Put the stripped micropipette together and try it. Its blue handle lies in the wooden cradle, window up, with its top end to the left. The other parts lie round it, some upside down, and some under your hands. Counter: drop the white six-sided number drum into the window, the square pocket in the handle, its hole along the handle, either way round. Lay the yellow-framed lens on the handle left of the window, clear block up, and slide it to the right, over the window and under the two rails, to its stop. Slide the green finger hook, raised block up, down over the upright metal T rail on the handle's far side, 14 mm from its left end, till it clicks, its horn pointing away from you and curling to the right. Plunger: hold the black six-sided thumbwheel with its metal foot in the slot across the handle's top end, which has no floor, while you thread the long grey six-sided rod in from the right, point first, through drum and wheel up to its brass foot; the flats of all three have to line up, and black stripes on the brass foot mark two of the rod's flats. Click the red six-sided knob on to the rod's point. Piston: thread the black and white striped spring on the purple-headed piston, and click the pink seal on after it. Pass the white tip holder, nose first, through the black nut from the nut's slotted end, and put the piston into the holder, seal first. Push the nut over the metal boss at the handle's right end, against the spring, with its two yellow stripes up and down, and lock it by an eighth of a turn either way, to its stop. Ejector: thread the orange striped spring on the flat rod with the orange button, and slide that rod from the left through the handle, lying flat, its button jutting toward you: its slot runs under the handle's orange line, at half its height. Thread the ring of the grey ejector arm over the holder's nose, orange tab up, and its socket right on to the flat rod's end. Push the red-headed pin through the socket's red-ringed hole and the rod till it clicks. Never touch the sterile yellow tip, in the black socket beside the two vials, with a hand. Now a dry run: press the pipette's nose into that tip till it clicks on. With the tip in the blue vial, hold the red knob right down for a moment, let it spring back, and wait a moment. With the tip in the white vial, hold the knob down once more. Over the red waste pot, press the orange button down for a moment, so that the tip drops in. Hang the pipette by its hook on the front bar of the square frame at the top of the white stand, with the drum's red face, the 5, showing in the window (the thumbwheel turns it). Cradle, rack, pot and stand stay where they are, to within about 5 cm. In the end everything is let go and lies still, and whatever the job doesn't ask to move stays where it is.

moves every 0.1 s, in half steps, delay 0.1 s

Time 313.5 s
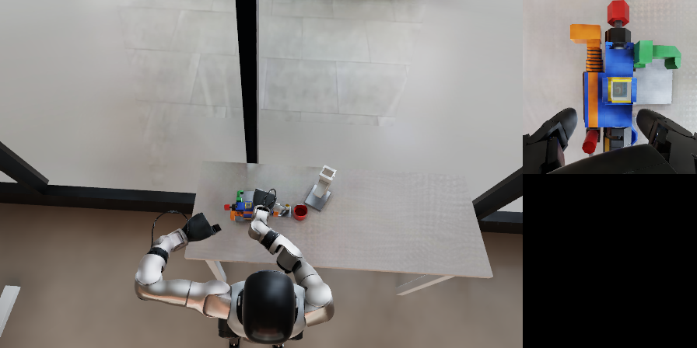C561 R495781368473596505502495600061e524746314 L453772340511597522593482532018e426719290

hold
R498506502500502500500
R498514502
R498520500498504502500
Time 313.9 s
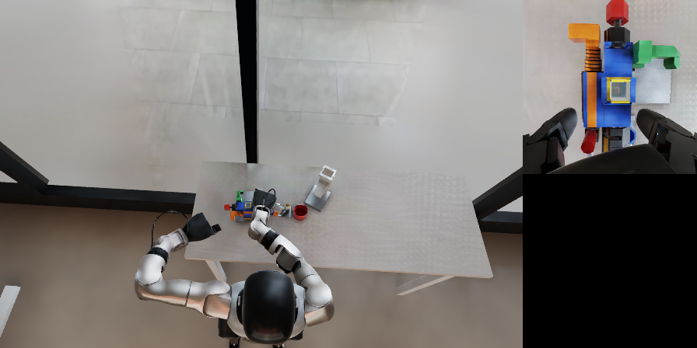C561 R495782369475597506501494600061e524746314 L453772340511597522593482532018e426719290

R498516500
R498516498
R498516500
R498516498
